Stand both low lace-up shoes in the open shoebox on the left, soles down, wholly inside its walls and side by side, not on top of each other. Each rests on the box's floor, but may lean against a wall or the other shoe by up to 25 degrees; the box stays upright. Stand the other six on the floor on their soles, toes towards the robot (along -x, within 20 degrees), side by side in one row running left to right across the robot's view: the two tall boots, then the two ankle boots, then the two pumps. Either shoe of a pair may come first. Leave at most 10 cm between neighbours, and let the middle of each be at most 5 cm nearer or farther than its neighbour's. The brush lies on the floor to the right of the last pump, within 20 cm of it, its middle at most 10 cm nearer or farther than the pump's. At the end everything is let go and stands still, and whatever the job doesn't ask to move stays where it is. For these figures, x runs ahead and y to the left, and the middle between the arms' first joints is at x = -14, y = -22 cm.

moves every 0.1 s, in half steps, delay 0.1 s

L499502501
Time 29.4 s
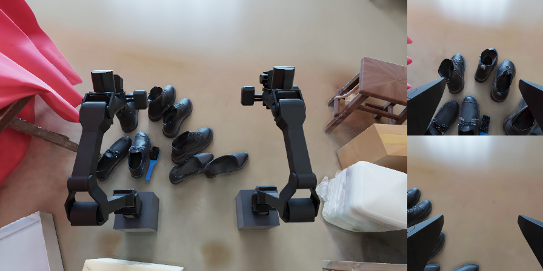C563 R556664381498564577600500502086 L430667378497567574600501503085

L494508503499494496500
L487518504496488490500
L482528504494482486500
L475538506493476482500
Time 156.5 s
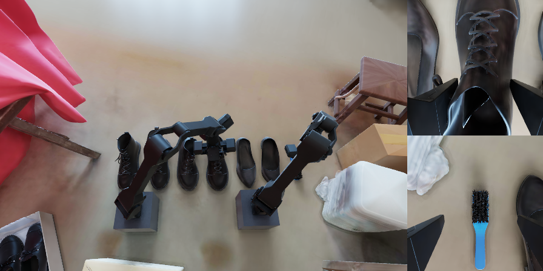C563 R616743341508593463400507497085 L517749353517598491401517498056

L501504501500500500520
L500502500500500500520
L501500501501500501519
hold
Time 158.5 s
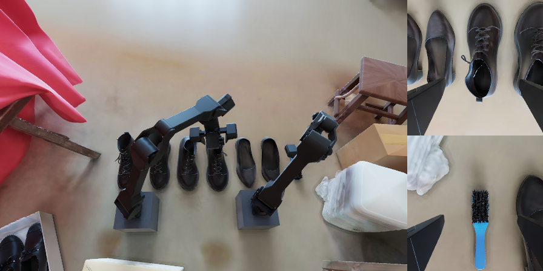C563 R616743341508593463400507497085 L514717354516598491401516497085

hold
hold
hold
hold
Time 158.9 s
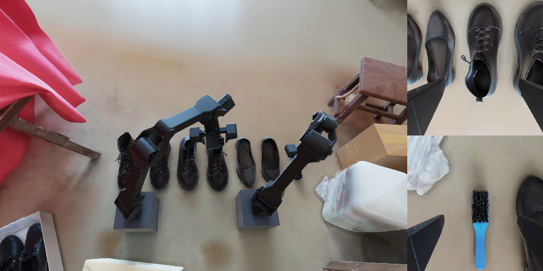C563 R616743341508593463400507497085 L514717354516598491401516498085

hold
hold
hold
hold
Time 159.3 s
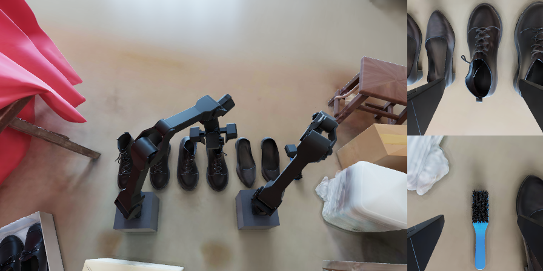C563 R616743341508593463400507497085 L514717354516598491401516498085

hold
hold
hold
hold
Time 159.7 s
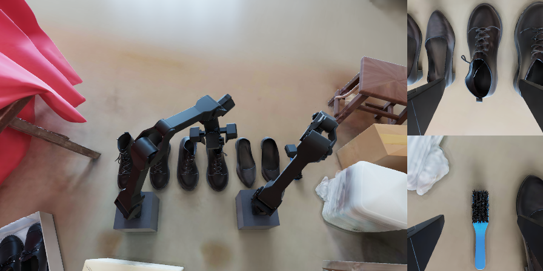C563 R616743341508593463400507497085 L514717354516598491401516498085

done
